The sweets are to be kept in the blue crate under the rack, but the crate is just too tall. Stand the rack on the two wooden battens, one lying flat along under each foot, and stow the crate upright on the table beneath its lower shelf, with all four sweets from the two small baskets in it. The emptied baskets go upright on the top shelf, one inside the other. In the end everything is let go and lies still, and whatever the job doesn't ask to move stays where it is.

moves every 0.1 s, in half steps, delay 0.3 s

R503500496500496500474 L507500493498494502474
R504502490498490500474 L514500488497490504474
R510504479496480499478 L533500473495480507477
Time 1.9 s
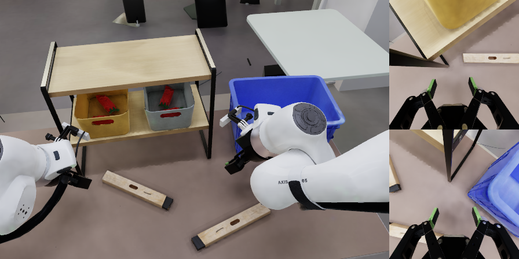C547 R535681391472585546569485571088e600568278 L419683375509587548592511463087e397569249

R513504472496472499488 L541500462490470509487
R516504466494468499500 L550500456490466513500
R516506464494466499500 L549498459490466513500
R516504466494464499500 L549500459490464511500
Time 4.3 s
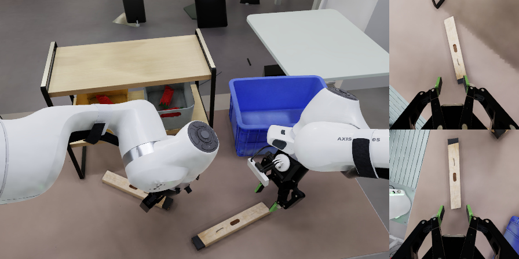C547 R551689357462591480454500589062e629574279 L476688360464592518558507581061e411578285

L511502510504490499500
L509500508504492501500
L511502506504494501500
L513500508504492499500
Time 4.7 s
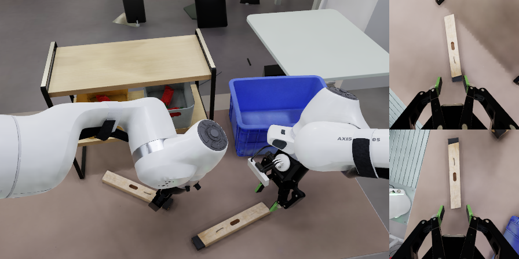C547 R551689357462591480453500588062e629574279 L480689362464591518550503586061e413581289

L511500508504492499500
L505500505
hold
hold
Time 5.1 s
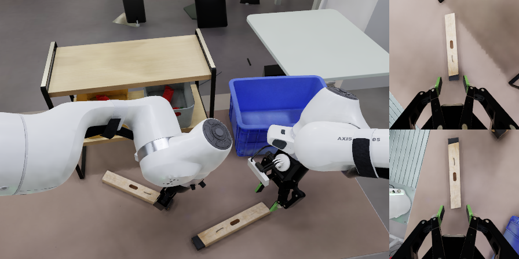C547 R551689357462591480453500588062e629574279 L482689363463591518545500589061e414582291

hold
hold
hold
R500512500 L500512500
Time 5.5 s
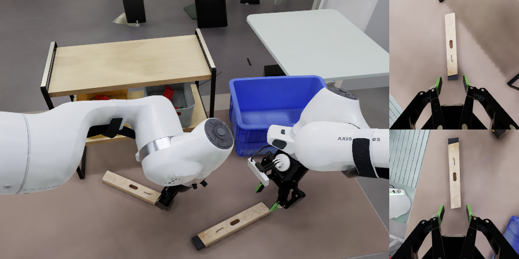C547 R551689357462591480453500588062e629574279 L483689364463591519544500590061e414583292

R500524500 L500524500
R500536500 L500536500
R498534502 L500534502
R498528502 L500526502
R498520502 L500518500
R498516500 L500516500
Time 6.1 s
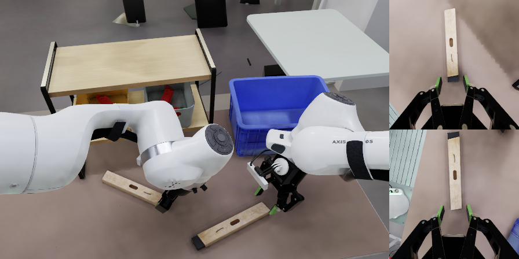C547 R552694357463591480453500588062e628574281 L482694364462591518544500590061e415584293

R498514500 L500516500
R498516500 L502516500
R498518502 L502516500
R498512502 L502510500
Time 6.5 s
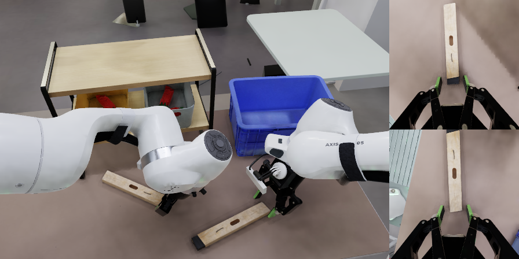C547 R551698357463591480453500588062e625573284 L482698364462591519544500590061e415585295

R500508502500502500460 L500508500500500500460
R500508500500502502460 L500508500500500500460
R500506500500502500460 L500506500500500500460
R498504500500500500460 L502504500500500498460
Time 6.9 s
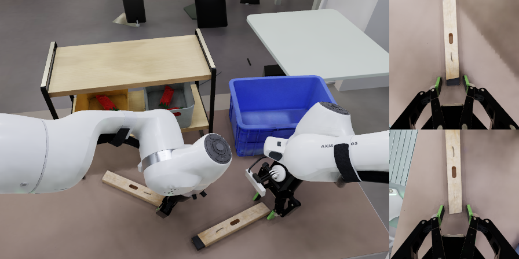C547 R551700357463591480453500589060e624572286 L482700364462591519544500590060e416586296

R498502500502500500462 L502500500500500498461
R500502502502500500465 L500500500500500500465
R500502502500500500465 L500500500500500500465
R500502500500500500465 L500500500500500500465
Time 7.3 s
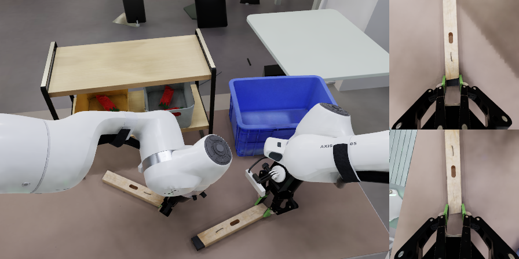C547 R551701357463591480454500589035e624572286 L482701364462591519544500590035e416586296

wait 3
L500486500
L500474500
L496458489500494500490
L492456476498488500490
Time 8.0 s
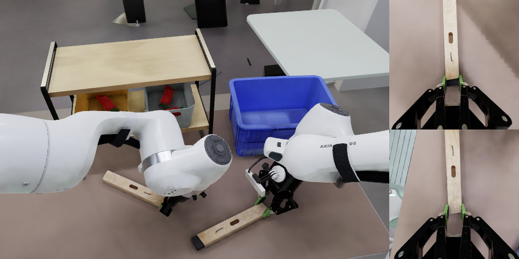C547 R551701357462591480454500589035e623572286 L482701364463591519544500590035e416586296

L485472453498476500490
L480492438500466500490
L477502433500466502490
L476500439500470500490
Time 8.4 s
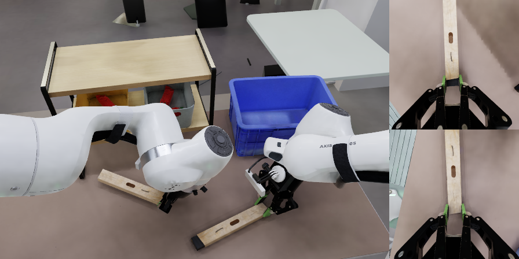C547 R551701357462591480454500589035e623572286 L482693361462591516538499593035e415583291

R500488500 L471496444500474500490
R500474500 L466500448500480500490
R496452499500506500490 L463502455498486500490
R494438499500512502490 L460502461498488500490
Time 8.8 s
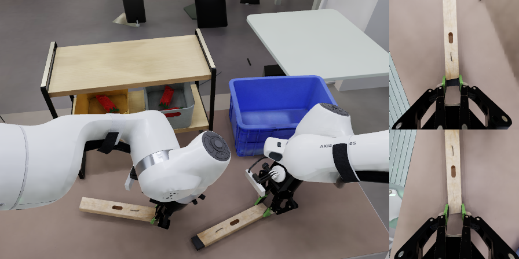C547 R551701357462591480454500589035e624572285 L477693348459591506514500599035e415579285

R486446498500524500490 L455500468
R478460496500534500490 L452500472500500498490
R470472497500538498490 L447502479500508498490
R468474497500538500490 L442504484500512500490
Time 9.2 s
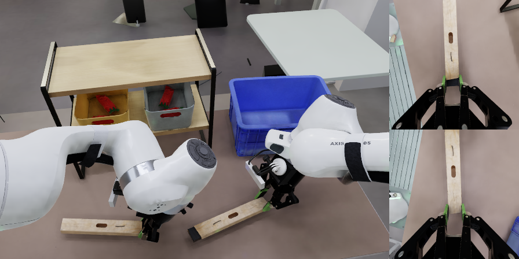C547 R550692358461590483461500592035e627574280 L469693339458591501504500600035e413575275

R466476498500538500490 L439504490500516500490
R462478498502538500490 L438504496500520498490
R460484497502538500490 L433504501500524498490
R458486497502538500490 L431506501500528500490
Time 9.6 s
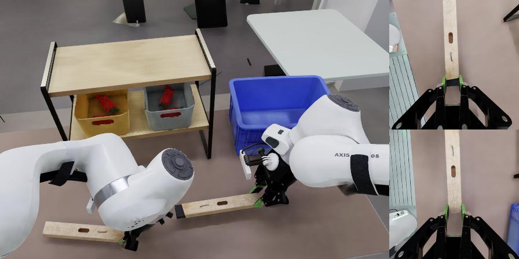C547 R544686357458591494487501599035e628574273 L458693336458591504510500599035e412571261

R456492499500538500490 L433506503500528500490
R453496500500538500490 L435504503500528498490
R451502502502538500490 L440504508500528498490
R451502502502538500490 L443504511500528500490
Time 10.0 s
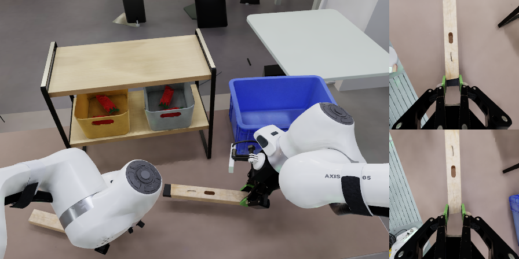C547 R535684357458591506516500599035e625574270 L444694336460591512529500596035e410570247

R453506504502538500490 L449504516500530500490
R458506511500538500490 L450504518500532500490
R461506518500538500490 L454504521500534500490
R464506522500538500490 L458506523500534500490
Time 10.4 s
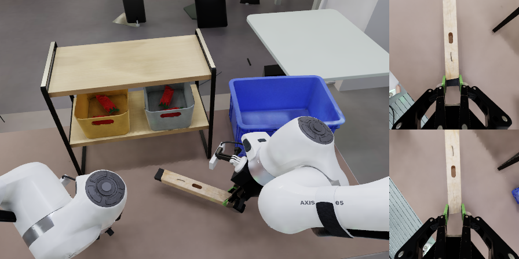C547 R524686357462591519546500589035e615571270 L430695339464591521551500586035e408571236

R471508530502538498490 L465504529500534498490
R474510532502538498490 L467504531500534500490
R478510537502538498490 L472504536502534500490
R481512539502538498490 L475504539502536500490
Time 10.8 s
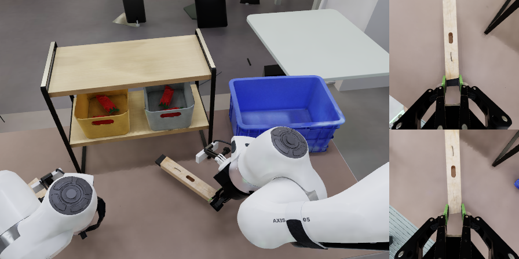C547 R517688360468591527567501574035e605569272 L423695343470591528569500573035e406571234

R488514547502538498490 L479506541500538500490
R490514551502538500490 L481506541498538500490
R493514556502538500490 L483506544498538500490
R493516554502538498490 L483506544500536500490
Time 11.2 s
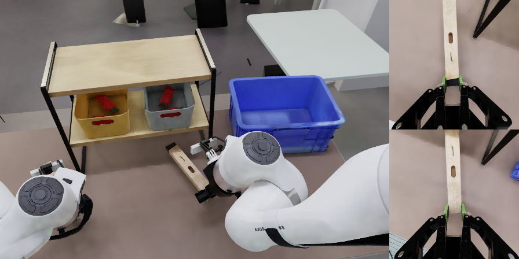C547 R514692367478591535585500553035e593569277 L417696351478591536586500552035e404570237

R496508534503522496490 L490504527500520498490
R495504530502514498490 L494504521500512500490
R497504530502516500490 L496504524500514502490
R498508536502514498490 L493508529500514500490
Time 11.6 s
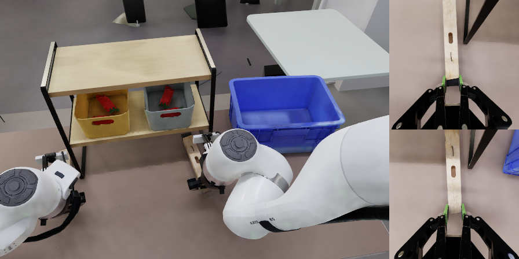C547 R512696377487591539596501529035e586569286 L414697359488591540596500528035e401569246

R498502526502508498490 L491508517500508498490
R499498518 L496506512
R499498516 L498506512
R501502520 L497508516
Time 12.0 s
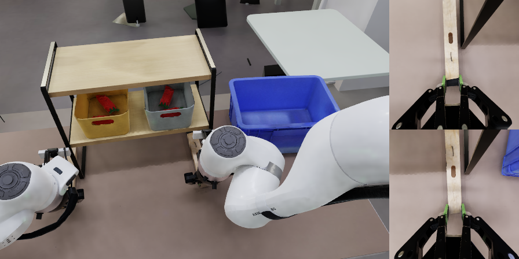C547 R512699382491591540598501520035e585570293 L413698364492591541598500520035e400569251

R500504522 L497510516
R499500518 L498508514
R502502514 L499510508
R503506509 L501512504
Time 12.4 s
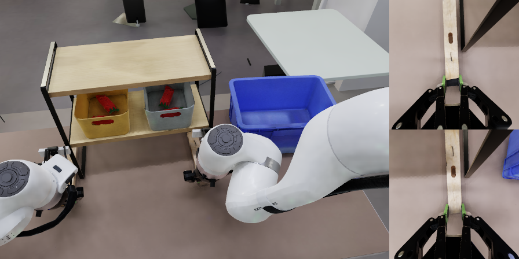C547 R511700385491591541598501520035e585571298 L412699366493591541598499519035e399569255

R503504507 L502508500
R505502505
R505502505
R505502505
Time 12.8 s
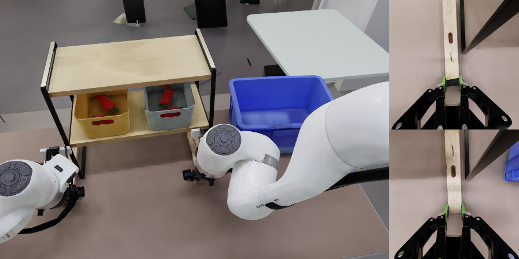C547 R510701386491591541598501519035e586572301 L412701367493591541598499519035e400569258

R505502505
R506502503
R506502503
R506502503
R506502503
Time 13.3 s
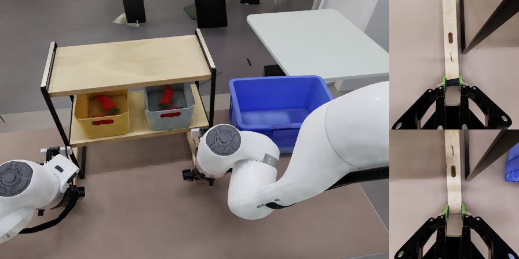C547 R510701386491591541598501519035e586572301 L412701367493591541598499519035e400569258

R506502503
R506502503
R506502503
R506502503
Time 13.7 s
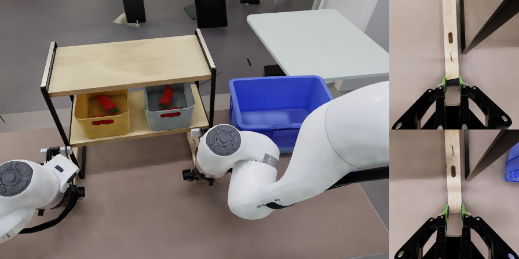C547 R510701386491591542598500519035e586572301 L412701367493591541598499519035e400569258

R506500503500502498519 L500500500500500500519
R506500503500502498519 L500500500500500500519
R506494503500500498519 L500494502500500500519
R501482504500500500511 L500490502500500500513
R501454504 L500464500
R502432502504500501500 L500440498
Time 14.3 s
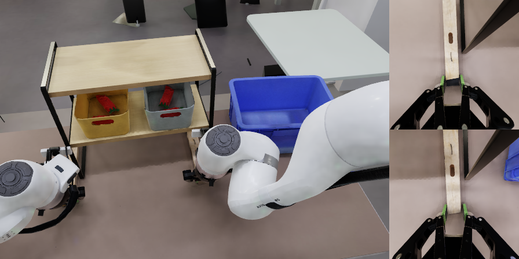C547 R511701386492591541598500519047e585572300 L412701367493591541598499519046e400569258

R504422501506500501500 L503426496
R508428499506500503500 L505432495500502498500
R511430506507498505500 L506438501502502498500
R511428508509498506500 L506436503502500498500
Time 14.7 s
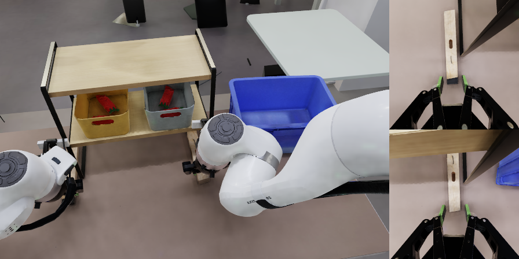C547 R511690387491590543598501519054e585570290 L412690368492590542598500519054e399569249

R511428506509498508500 L508434501502500498500
R511430506509498508500 L510434502503500496500
R511428508509498508500 L508436501505502497500
R510428504509498508500 L510436504
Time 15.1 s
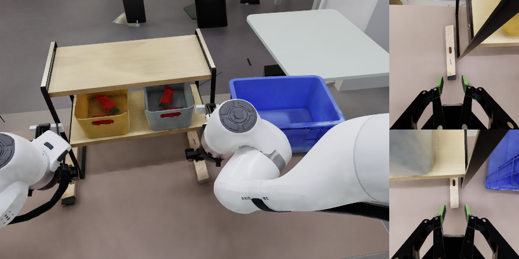C547 R512675389486587548598504521054e587569277 L413676369493589544598498519054e396570238

R509428506507498505500 L510436504500502498500
R511430506507496505500 L510434504500504498500
R507430505506494503500 L507436505500506498500
R507428507504490503500 L508438503498508498500
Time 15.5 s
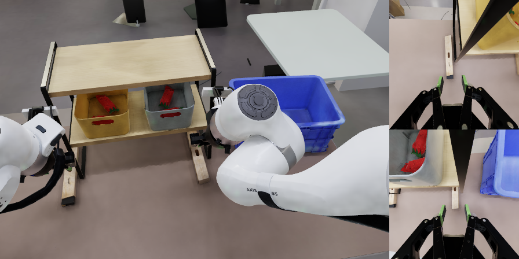C547 R514663391481583553597507522054e591569270 L415664370494588547598497518054e394571232

R505426507502486500500 L509436508498510498500
R505426509500482498500 L509436508498510500500
R505428507497480493500 L507436507496512499500
R503428509493476493500 L509436508494512499500
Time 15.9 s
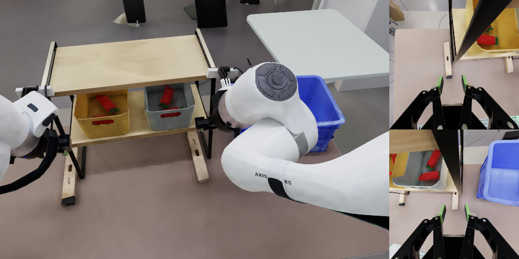C547 R516649393477580555596508528054e595570265 L416650372497588548599496513054e392572228

R502428511491472490500 L507436509494514499500
R500430514492470489500 L506440511494516501500
R497434518490476488500 L507442517492514501500
R494436521489482490500 L505444521492510501500
